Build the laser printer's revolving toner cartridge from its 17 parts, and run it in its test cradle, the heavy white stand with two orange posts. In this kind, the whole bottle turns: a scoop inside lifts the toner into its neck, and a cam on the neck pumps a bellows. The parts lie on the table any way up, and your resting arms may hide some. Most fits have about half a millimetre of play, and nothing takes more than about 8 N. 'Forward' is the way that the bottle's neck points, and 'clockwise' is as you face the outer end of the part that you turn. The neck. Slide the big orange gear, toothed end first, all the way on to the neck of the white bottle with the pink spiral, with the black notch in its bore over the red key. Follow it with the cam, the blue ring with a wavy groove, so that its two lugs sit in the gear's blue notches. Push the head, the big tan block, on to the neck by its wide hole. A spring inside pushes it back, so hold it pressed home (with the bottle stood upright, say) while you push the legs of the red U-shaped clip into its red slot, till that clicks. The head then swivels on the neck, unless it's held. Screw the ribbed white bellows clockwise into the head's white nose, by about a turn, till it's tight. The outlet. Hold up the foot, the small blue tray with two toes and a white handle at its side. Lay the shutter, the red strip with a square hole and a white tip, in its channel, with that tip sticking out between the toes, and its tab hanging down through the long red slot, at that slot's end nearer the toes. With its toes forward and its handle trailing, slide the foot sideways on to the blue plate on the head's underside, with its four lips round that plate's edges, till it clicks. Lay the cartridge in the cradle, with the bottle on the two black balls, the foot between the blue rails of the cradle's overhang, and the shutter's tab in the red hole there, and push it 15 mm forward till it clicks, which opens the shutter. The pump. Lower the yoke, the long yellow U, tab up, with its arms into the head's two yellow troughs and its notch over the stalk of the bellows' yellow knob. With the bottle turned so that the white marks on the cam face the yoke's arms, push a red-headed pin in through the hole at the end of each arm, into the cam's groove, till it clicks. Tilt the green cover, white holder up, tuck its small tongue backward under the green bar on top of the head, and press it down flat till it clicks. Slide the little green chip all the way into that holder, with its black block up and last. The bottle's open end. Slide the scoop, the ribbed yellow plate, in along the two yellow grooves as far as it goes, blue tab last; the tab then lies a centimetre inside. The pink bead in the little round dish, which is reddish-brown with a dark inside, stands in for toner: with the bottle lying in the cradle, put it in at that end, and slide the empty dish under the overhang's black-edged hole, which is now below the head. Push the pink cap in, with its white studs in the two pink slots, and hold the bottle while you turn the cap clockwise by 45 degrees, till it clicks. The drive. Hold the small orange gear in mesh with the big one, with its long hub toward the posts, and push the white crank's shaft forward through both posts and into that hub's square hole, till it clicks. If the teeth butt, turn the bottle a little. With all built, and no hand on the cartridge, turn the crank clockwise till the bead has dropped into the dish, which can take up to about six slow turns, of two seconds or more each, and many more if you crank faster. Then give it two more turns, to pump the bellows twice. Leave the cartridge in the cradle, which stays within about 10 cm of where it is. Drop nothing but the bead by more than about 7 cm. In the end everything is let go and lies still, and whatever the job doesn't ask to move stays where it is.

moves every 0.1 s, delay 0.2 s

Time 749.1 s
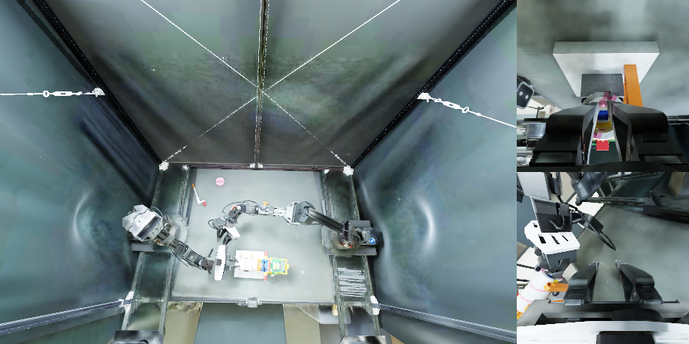C564 R458793289452549427440542568032 L488794264568573496495500400008

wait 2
L500500500
L502500501
L503501501
L504501500
L505502500
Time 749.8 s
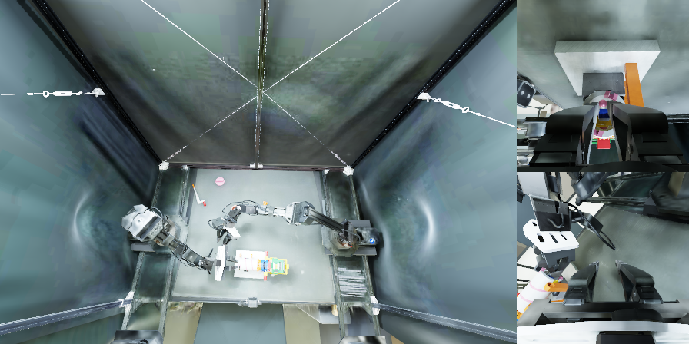C564 R458793289452549427440542568032 L488794264569573496494500400008

L505502501
L505503501
L505501502
L505501501
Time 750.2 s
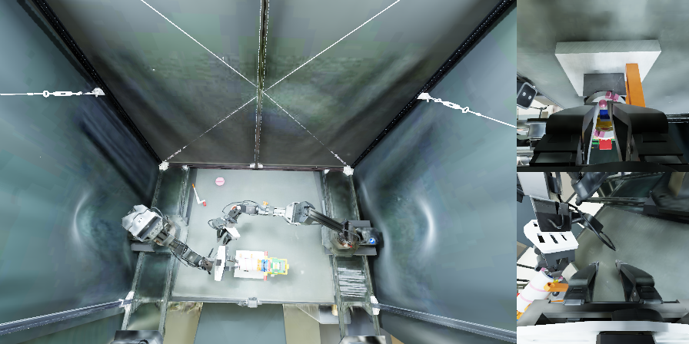C564 R458793289452549427440542568032 L488794264569573495492501400008

L505501501
L505500501
L505501501
L505500501
L505500501
L505500501
L505500501
L505500501
L505500501
L504500501
L502500501
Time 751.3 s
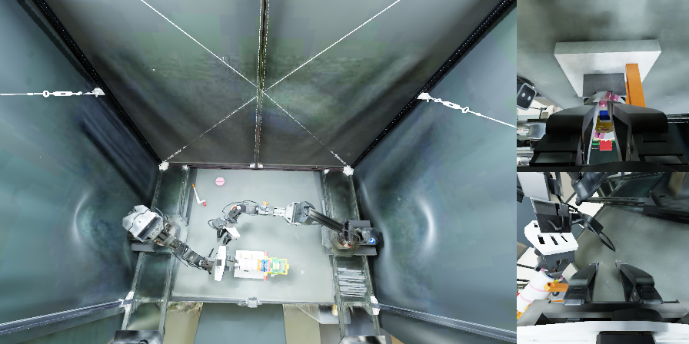C564 R458793289452549427440542568032 L488794264569573495493501400008

L502500501
hold
hold
hold
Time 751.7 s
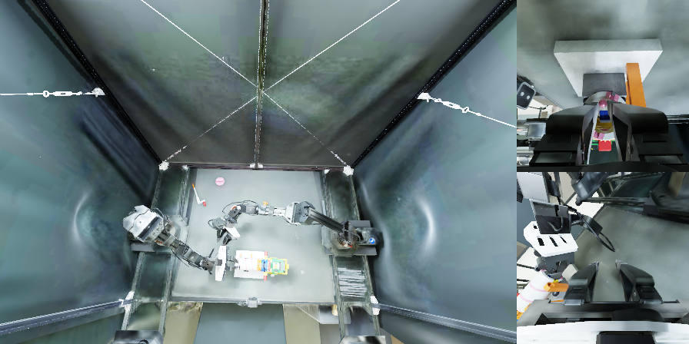C564 R458793289452549427440542568032 L489794264568573495493500400008

hold
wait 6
L501499501500500500506
L501499501500500500506
hold
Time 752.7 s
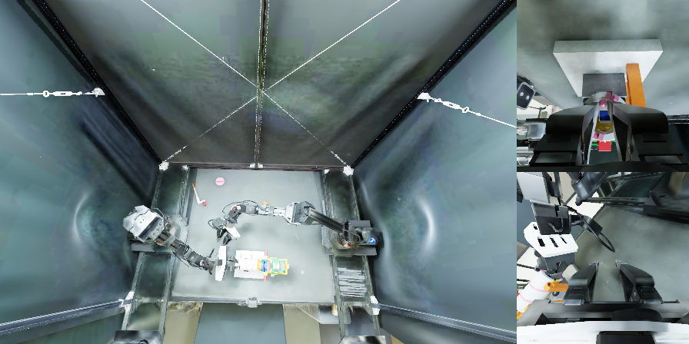C564 R458793289452549427440542568032 L489795264568573495493500400009

hold
hold
hold
hold
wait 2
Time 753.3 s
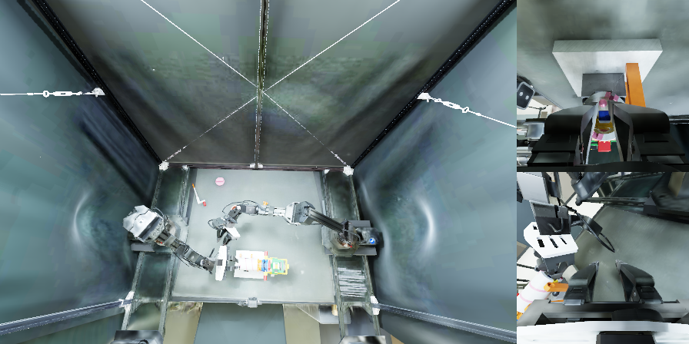C564 R458793289452549427440542568032 L489795264568573495493500400010

L498498500
L497497500
L494495500
L492493500
L490494500
L487496499
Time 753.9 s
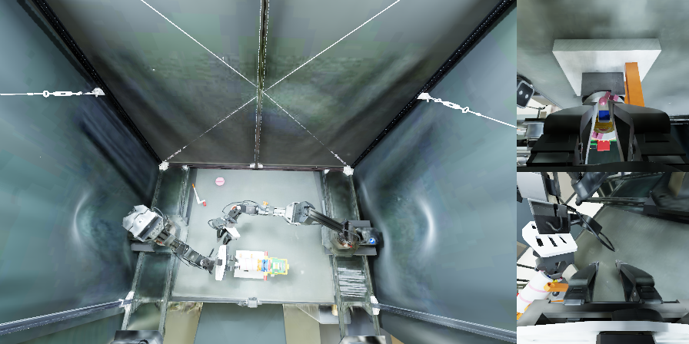C564 R458793289452549427440542568032 L489794264568573496494499400011

L486498498
L486500497
L486500497
L484501498
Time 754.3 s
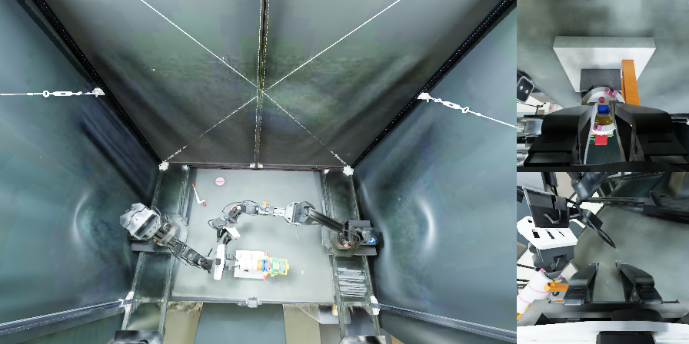C564 R458793289452549427440542568032 L487791265569572496495499400013

L485502497
L488502496
L490503497
L491504497
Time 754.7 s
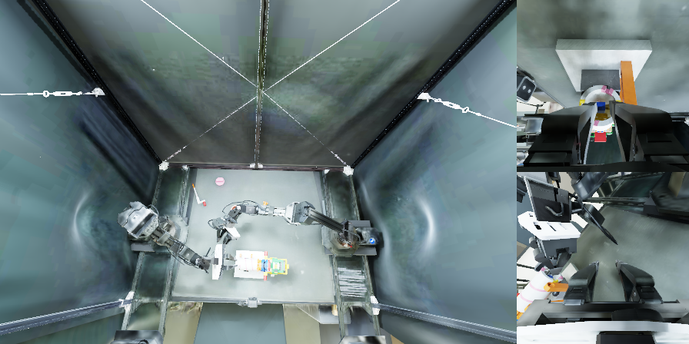C564 R458793289452549427440542568032 L485791265569572496496499400013

L492504497
L492504497
L492504497
L492504497
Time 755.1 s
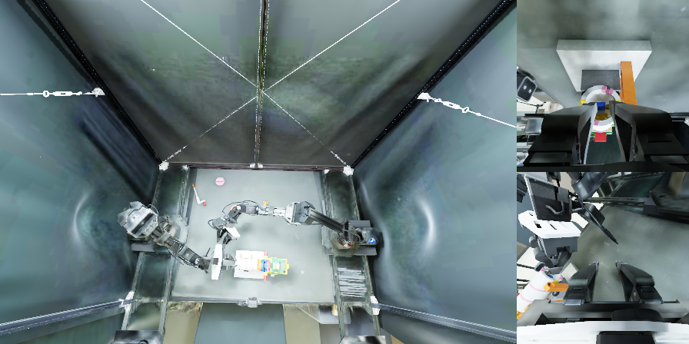C564 R458793289452549427440542568032 L485791265569572496496499400013

L492504497
L493503497
L495501498
L498501499
hold
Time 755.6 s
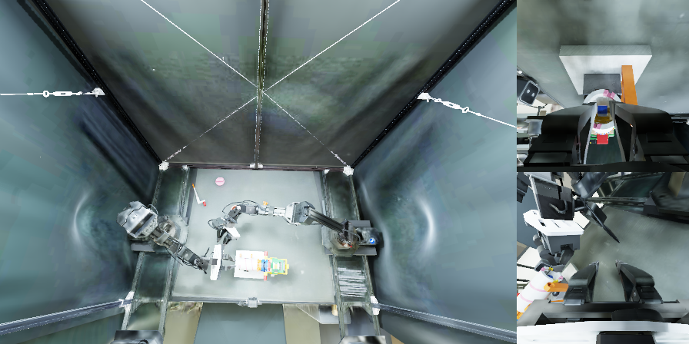C564 R458793289452549427440542568032 L483791265569573496494500400013

hold
R505496513505501499500 L495489502500498498500
R511492527511502498500 L490476505500496497500
R514489534512503497500 L489472505500496496500
R515489540513503498500 L494470511500492495500
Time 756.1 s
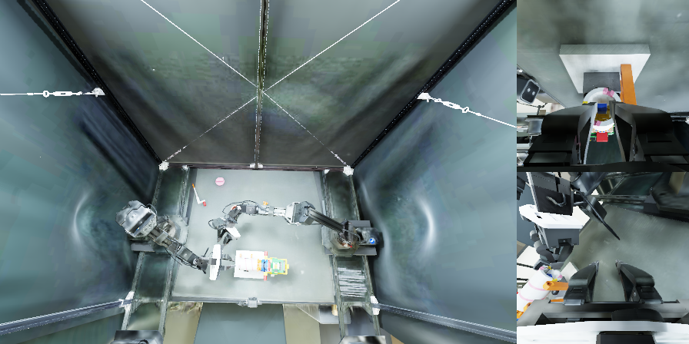C564 R459794290453552429440541569032 L482789265570572497495500400013

R517494542513503497500 L499468516500489494500
R518497542514504497500 L503465518500488493500
R520498541514504497500 L504463519499487493505
R522500542514504497500 L504461520498486493505
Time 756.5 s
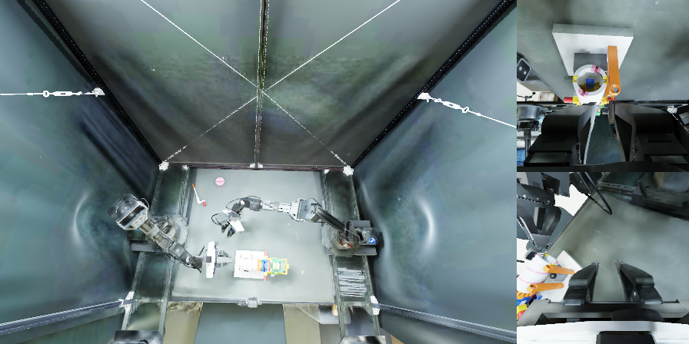C564 R464791301453564439443531576032 L480778270574567504505501400013

R521500541514503497500 L503464520498486494500
R522502542514503497500 L502467521497486495500
R524504541514503497500 L500469522497486496500
R525505540513503497500 L500470523497486497500
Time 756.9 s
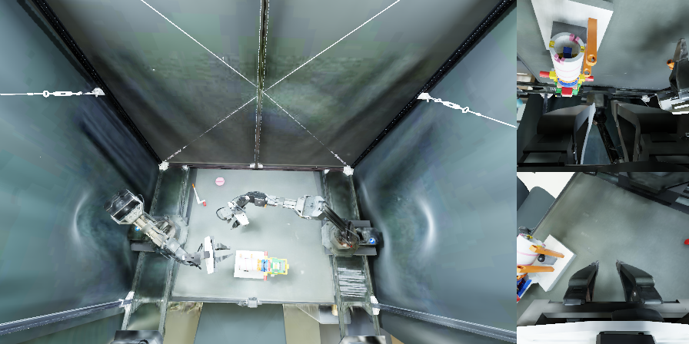C564 R471792314454575452446520582032 L480767278577562516522498402017

R526508539513502497500 L499472526497485498505
R527510539513502496500 L499474528497484498505
R527512538513502496500 L498476527497484498500
R518508526509501498500 L497476530496483499500
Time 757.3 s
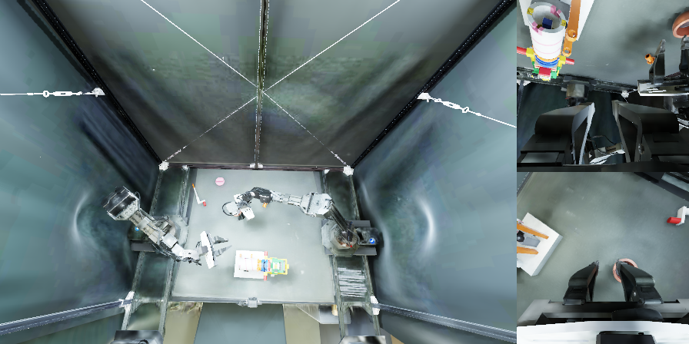C564 R479794326456583465449509585032 L479758286575561527538495408021

R510504514504501499500 L495476533495482500500
R505501506 L497481526496486500500
R504501505 L495482527495484500500
R504501505 L493482530494482501500
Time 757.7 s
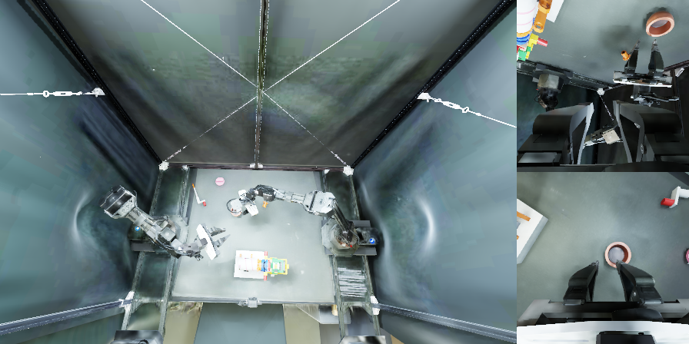C564 R484797333457586473450502587032 L476751297568562539556491417022

R504501504 L496486523496486500500
R503501503 L496487524496486501506
R502500503 L494487527494483502506
R502500503 L492486534493479502505
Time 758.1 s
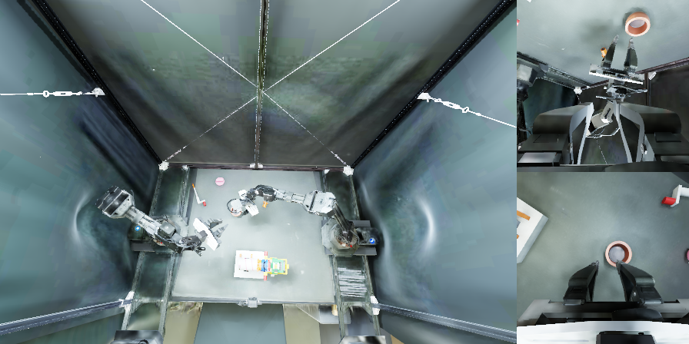C564 R484797333458587473450502587032 L473747306559565547570488429023

R501500503 L492486535492478502500
R501500503 L493489534492479502500
L494491533492479502500
L494493533492479502505
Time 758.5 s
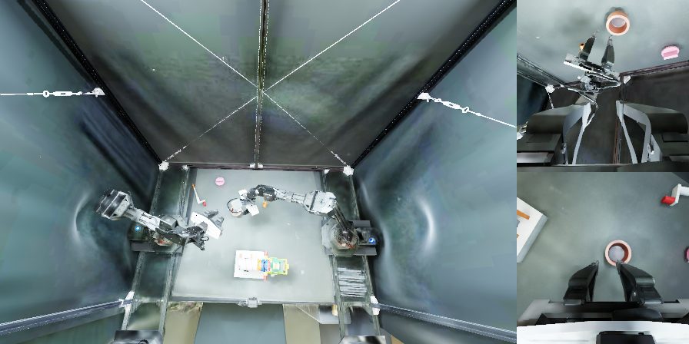C564 R484797334458587474450502587032 L469743317545571554585485449029

L495495532492479502505
L497496532492479501505
L498498533492479501500
L498500533492479501500
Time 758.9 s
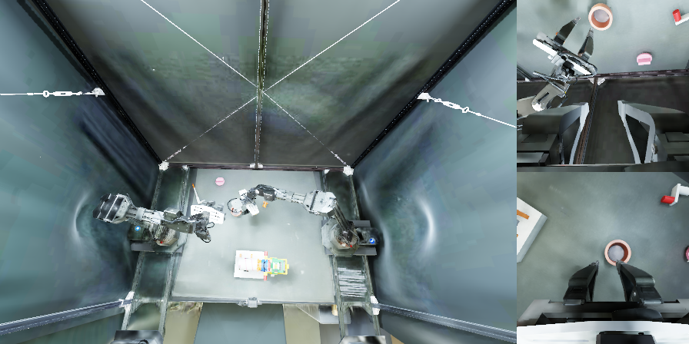C564 R484797334458587474450502587032 L466741329529578556595484473034

L498502534491478500500
L499504535492478499500
L499505536492478498500
L499507537492478498500
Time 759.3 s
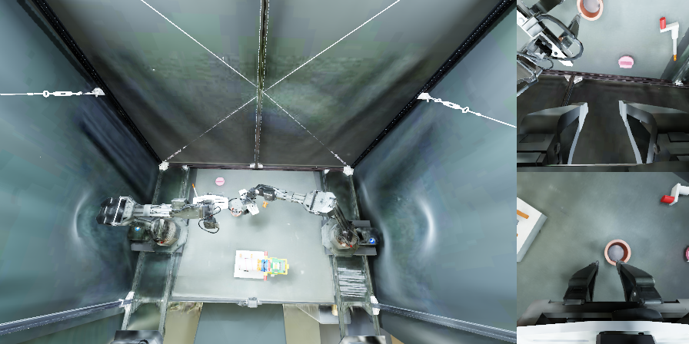C564 R485797334458587474450502587032 L464742340513584553599485499036

L499509538492477498500
L498512539493477498500
L498514539493477497500
L498516538494478496500
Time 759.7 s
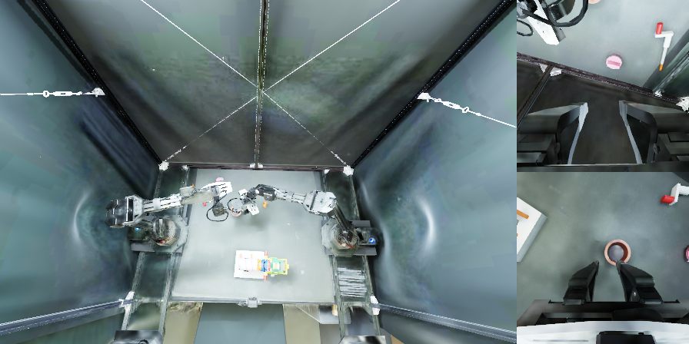C564 R485797334458587474450502587032 L462746353501589546595486526036

L497517538494478496500
L499511526496485497500
L499513525497485497500
L498517528496483496500
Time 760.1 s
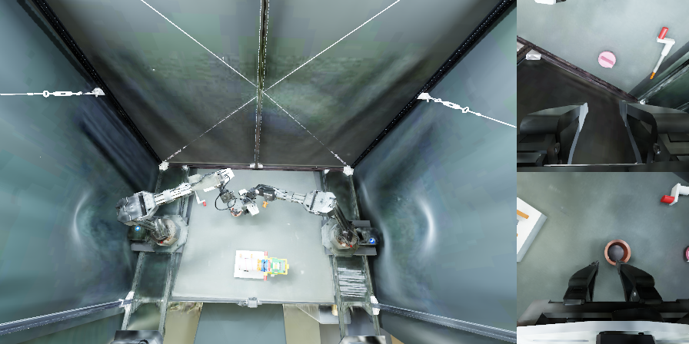C564 R485797334458587474450502587032 L460752365492592538585487551036

L499513524497486497500
L496516526497485497500
L497520526497482496500
L499516521498486497500
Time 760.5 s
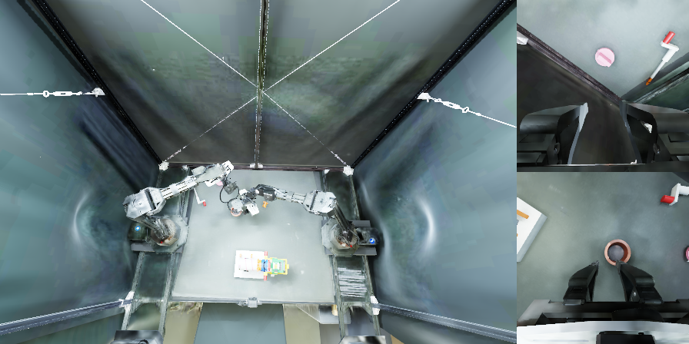C564 R485797334458587474450502587032 L458758373487594532575489565036

L497518522498485497500
L497524522497483497500
L498519519498486497500
L497522517498485497500
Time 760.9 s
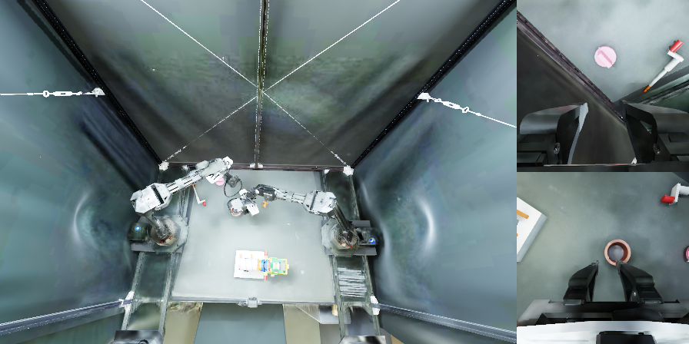C564 R485797334458587474450502587032 L457766379483595525562491578036

L498527516498482497500
L499522513498485497500
L500524510498485498500
L502526507498485498500
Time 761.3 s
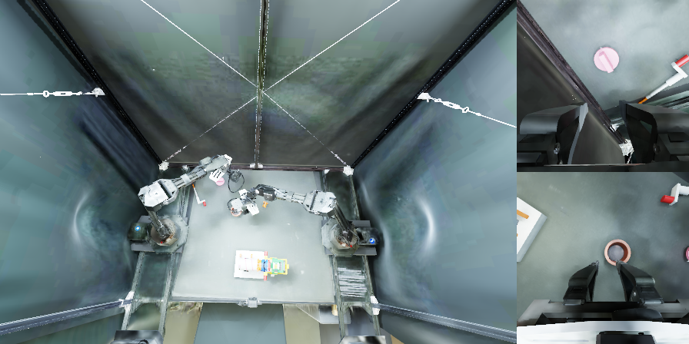C564 R485797334458587474450502587032 L455776383481596518547493588036

L502525505498486498500
L502521502499488499500
L503517500500490499500
L504515498500492499500
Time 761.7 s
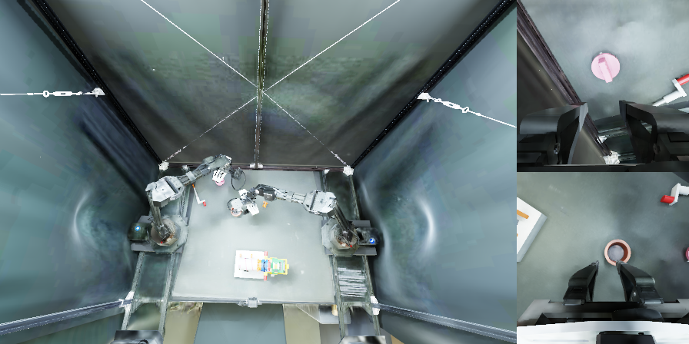C564 R485797334458587474450502587032 L454785385479597511532496595036

L503513498499493500500
L502511498499495500500
L501509498499495500500
L501507498500496500500
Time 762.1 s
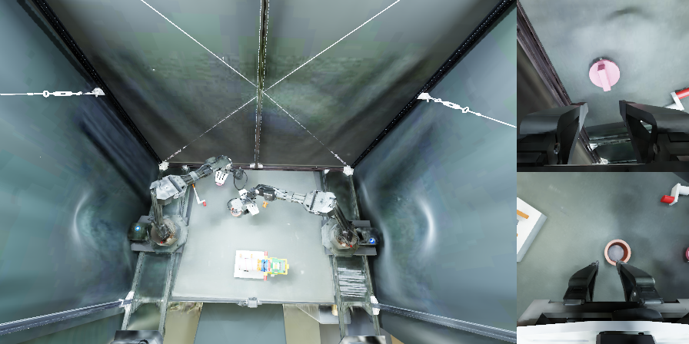C564 R485797334458587474450502587032 L455791384477597508523497597036

L502507498500496499500
L502508498500496500500
L502507498500496500500
L501504498
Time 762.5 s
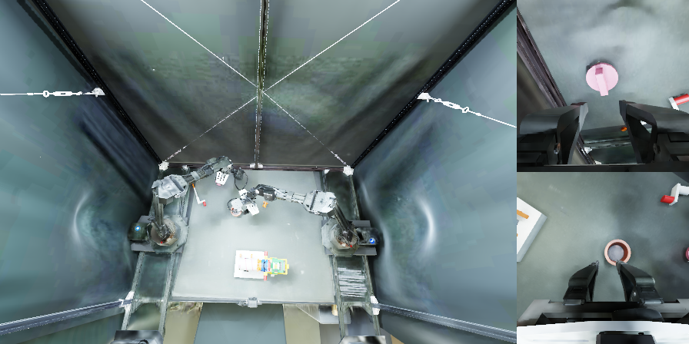C564 R485797334458587474450502587032 L455793383477597506519498598036

L502501499
L502500499
L502500499
L502500499
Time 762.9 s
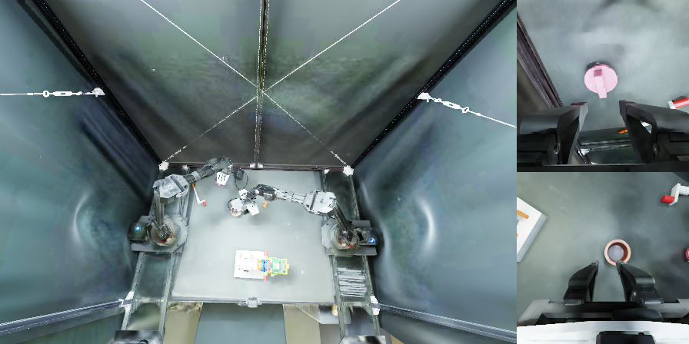C564 R485797334458587474450502587032 L455795383476597506517498599036

L502500499
L502500499
hold
hold
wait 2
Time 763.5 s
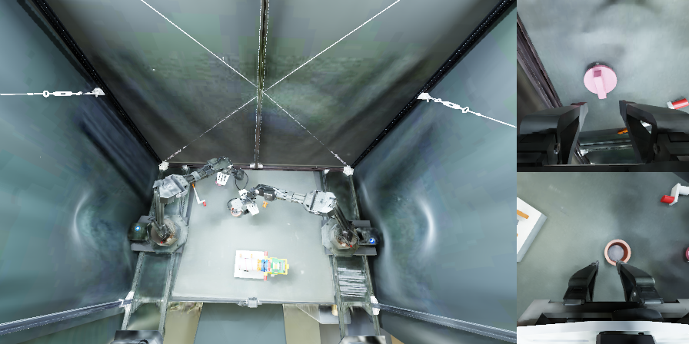C564 R485797334458587474450502587032 L455795383476597506516498599036

hold
R496506498 L499508502500494499500
R493515496 L498515503500488499500
R491519495 L495519504500485500500
R490521493 L493519506500486500500
R491515493 L494512507500490500500
R491512492 L495510505500495499500
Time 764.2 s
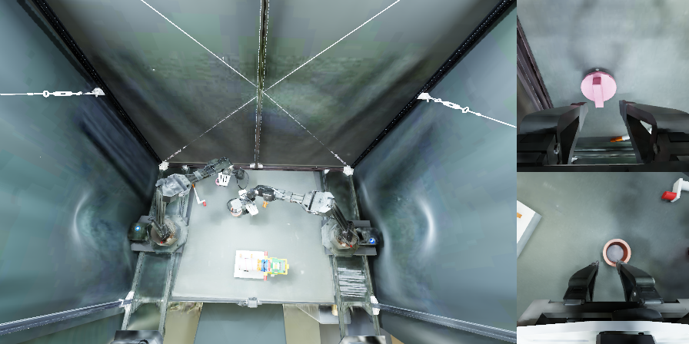C564 R483800335457587475451502587032 L455800383476597503504498600036

R492511493 L495509504
R492511493 L496510503
R494509493 L495506502
R494508493 L494506502
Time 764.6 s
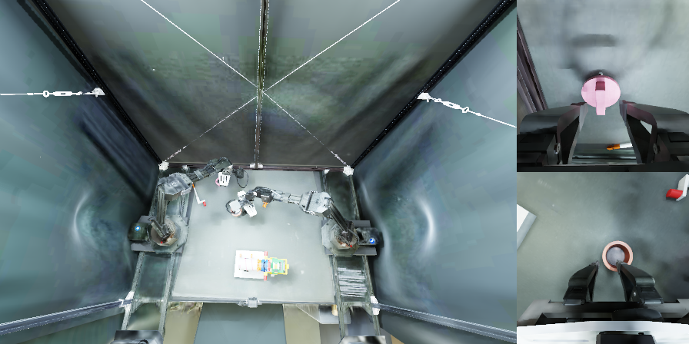C564 R482804334457587475452502587032 L455804383477597502498498600036

R494508493 L494507502
R493509492 L493509503
R493509492 L493508503
R494508493 L494506502
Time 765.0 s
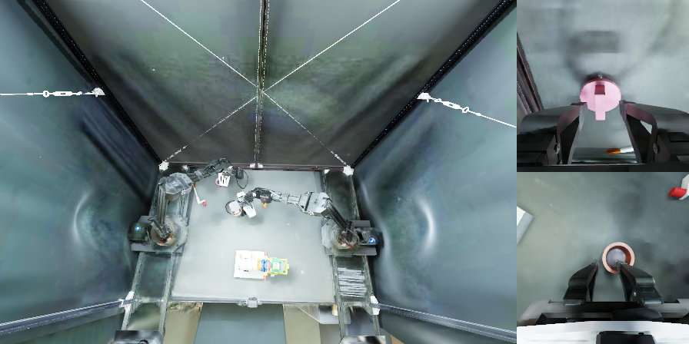C564 R481805333457587475452502588032 L454806383477597501498498600036

R495506495 L495503502
R495504495 L495501502
R496504495 L495500503
R497504495 L495500503
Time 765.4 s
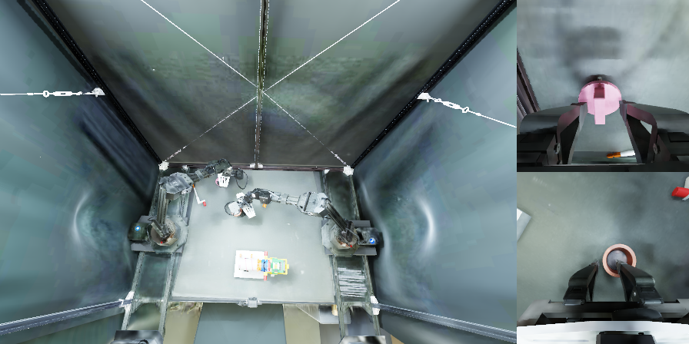C564 R480807333457587474451502587032 L454808383478597501498498600036

R497504495 L495500503
R497504495 L496500502
R497504495 L496500502
R497504495 L496500502
R497503496 L497500501
R497502496 L497500501
R498502496 L497500501
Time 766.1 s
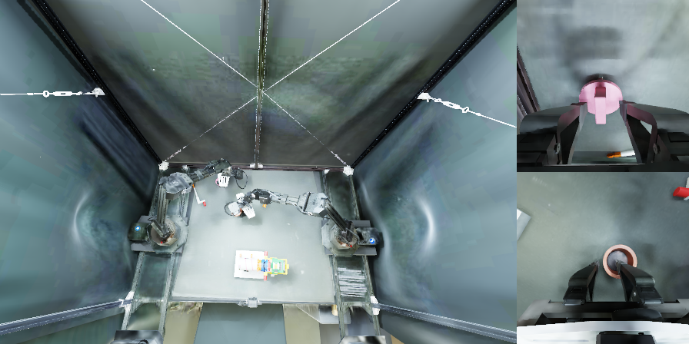C564 R480807333457587474451502587032 L453808384477597501498498600036

R497501497 L497500501
R497501497 L497500501
R497501497 L497500502
R498502496
R498502496
R498501496
R499502497
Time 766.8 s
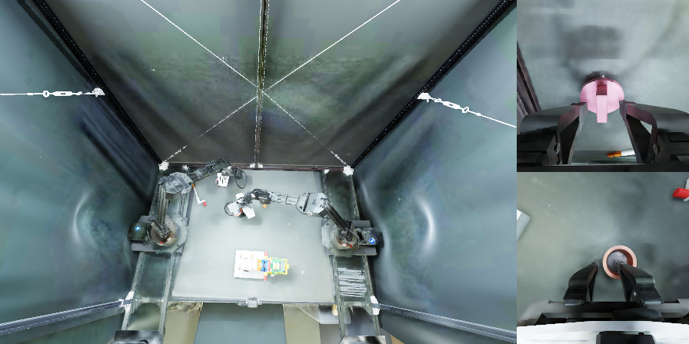C564 R480807332457587474451502587032 L453808384477597501497498600036

R499502498
R499502498
R499502498
R499501498
R499501498
R499501498
R499501498
R499501497500499500492 L501500500500500500486
R499501496500499500492 L501500500500500500486
R500501497500500500491 L501500500500500500470
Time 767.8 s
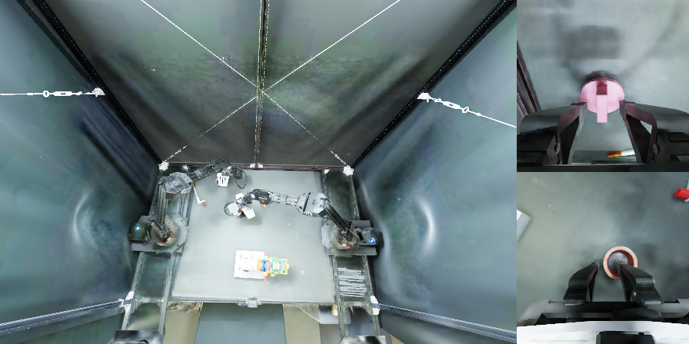C564 R479807332457587474451502587030 L453808384477597501497498600033

R500501498500500500495 L501500500500500500477
L500500499500500500489
L500500500500500500489
L500500500500500500489
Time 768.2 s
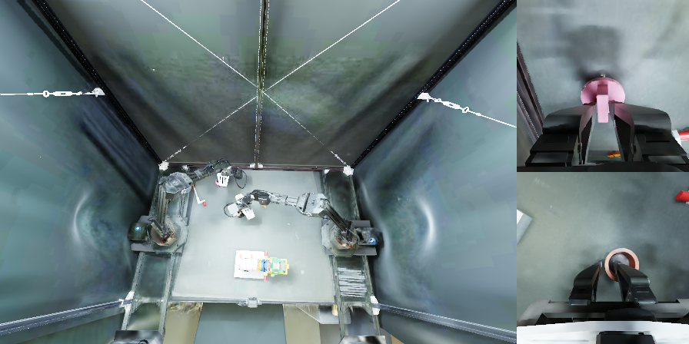C564 R479807331457587474450502587021 L452808384477597501497498600011

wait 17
R500500500500500500479
R500500499500500500479
R500500500500500500491
R500500500500500500492
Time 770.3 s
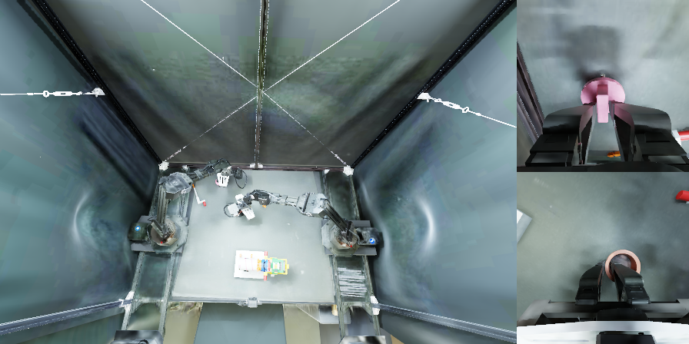C564 R479808331457587474450502587009 L452808384477597501497498600011

R500500500500500500492
R500500500500500500492
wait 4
R505486496500495500492 L503481494502499500490
R509472491500491500492 L506463489504498499490
R516470487500488500492 L512459479508496496490
R520473484501487501492 L518465470511496494490
